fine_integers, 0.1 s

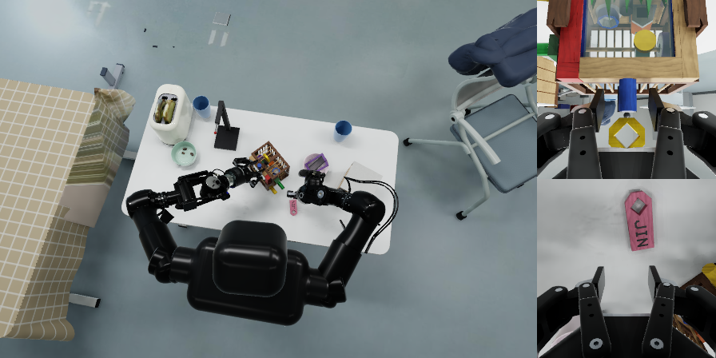R 344 -149 68, 14 11 -98, -5 99 10, 48. L 427 39 159, 59 -57 -57, 70 72 0, 45. Camera 10 -71 1444, 28 5 -96, 14 -99 -1
34445,-14937,6818,-583,29955,1568,4796,42675,3917,15873,8279,20449,-4369,4489

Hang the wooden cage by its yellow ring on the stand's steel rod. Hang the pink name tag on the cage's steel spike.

34787,-15476,6408,-2740,29534,339,4836,42695,3914,15891,8285,20451,-4368,4629
